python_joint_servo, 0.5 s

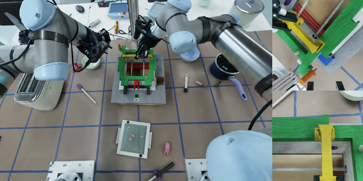R joints 98 -67 80 -110 -59 -77, 628 -10 260, 2 52 -86, 100 -4 -1, 20. L joints -94 -94 -97 -53 75 134, 604 125 346, 42 -29 -86, -53 69 -49, 28. Camera 182 -28 795, 41 4 -91, -2 -100 -6
right.servo_j([1.713, -1.178, 1.398, -1.918, -1.037, -1.352])
right.gripper.move(0.020)
left.servo_j([-1.645, -1.635, -1.686, -0.924, 1.305, 2.336])
left.gripper.move(0.028)

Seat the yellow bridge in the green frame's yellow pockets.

right.servo_j([1.708, -1.176, 1.408, -1.920, -1.018, -1.366])
right.gripper.move(0.000)
left.gripper.move(0.027)
